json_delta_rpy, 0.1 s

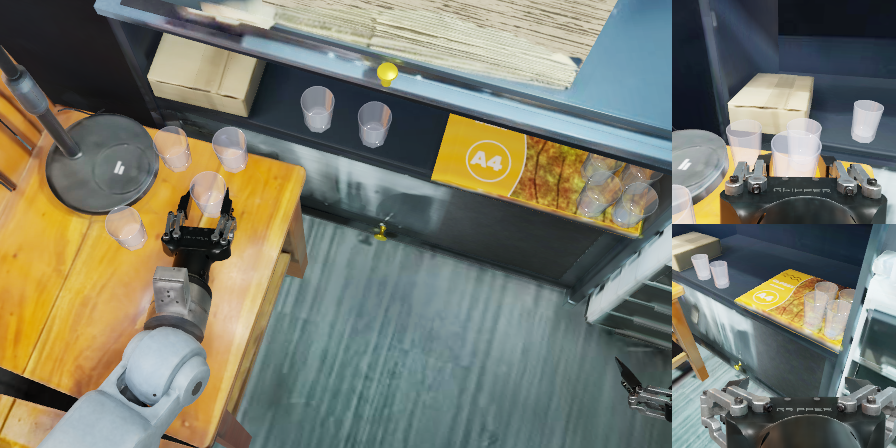R 295 -339 128, 78 19 -60, 26 -97 2, 104. L 573 226 82, 91 -15 -39, -17 -99 -1, 48. Camera 124 84 1196, 33 -3 -95, -9 -100 0

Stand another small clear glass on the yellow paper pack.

{"left": {"position": {"x": -0.5, "y": 0.7, "z": -2.6}, "rotation": {"roll": 0.1, "pitch": 0.2, "yaw": 0.0}, "grip": 0.29}}
